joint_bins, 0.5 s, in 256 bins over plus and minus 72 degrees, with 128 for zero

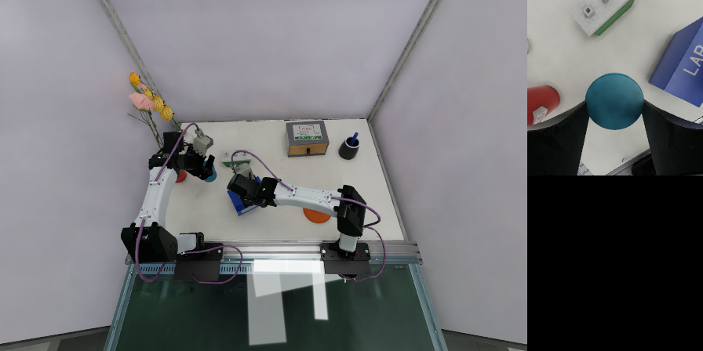R joints 70 104 88 -43 24 33, 196 86 152, 55 31 -78, -50 87 0, 35. L joints 2 72 68 -52 22 30, 296 271 210, 53 -36 -77, -57 -82 -1, 67. Camera -170 0 962, 50 3 -87, 0 -100 -3

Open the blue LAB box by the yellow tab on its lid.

128 128 128 128 128 128 103 128 128 128 128 128 128 164
